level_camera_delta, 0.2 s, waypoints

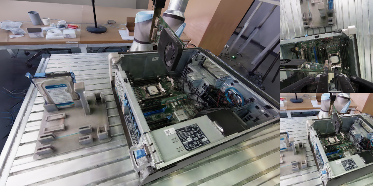R 50 47 349, 3 100 -2, -19 3 98, 13. Camera 416, 9 72 69, 99 -12 0

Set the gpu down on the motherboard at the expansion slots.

R492546478500500500487
